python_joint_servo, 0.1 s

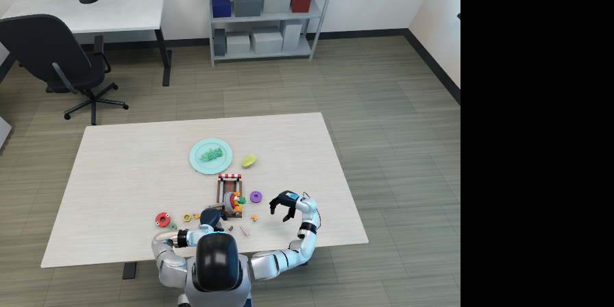R joints -27 -62 -3 38 9 -52 63, 228 -259 149, -63 53 -57, 65 76 -1, 44, tips -56 55 113, -54 107 120, -62 49 36. L joints -52 30 -69 -34 -29 76 52, 229 -18 100, -1 -43 -90, 92 -35 16, 34, tips 3 60 124, 3 102 131, 42 42 54. Camera -154 -32 1215, 56 -3 -83, -7 -100 -1
right.servo_j([-0.474, -1.081, -0.055, 0.655, 0.164, -0.906, 1.101])
right.gripper.move(0.044)
right.move_thumb(-0.056, 0.055, 0.113)
right.move_index(-0.054, 0.107, 0.120)
right.move_middle(-0.062, 0.049, 0.036)
left.servo_j([-0.903, 0.520, -1.199, -0.590, -0.507, 1.330, 0.916])
left.gripper.move(0.034)
left.move_thumb(0.003, 0.060, 0.124)
left.move_index(0.003, 0.102, 0.131)
left.move_middle(0.042, 0.042, 0.054)

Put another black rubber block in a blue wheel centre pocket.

right.gripper.move(0.049)
left.servo_j([-1.080, 0.415, -1.335, -0.442, -0.499, 1.362, 0.826])
left.gripper.move(0.040)
left.move_index(0.003, 0.102, 0.130)
